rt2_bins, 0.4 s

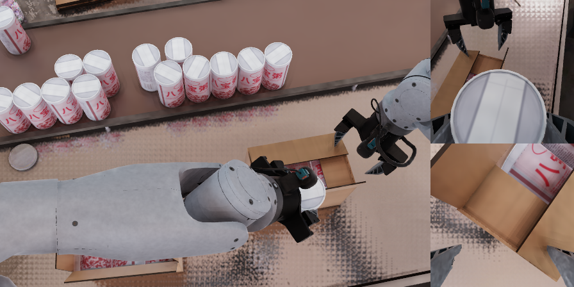R 375 -315 160, -6 27 -96, 81 57 11, 82. L 276 -149 306, 18 -59 -79, -95 -30 0, 62. Camera 91 34 1060, 38 -7 -92, -19 -98 0

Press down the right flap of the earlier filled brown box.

0 128 128 129 128 128 128 2 125 115 105 128 127 128 190
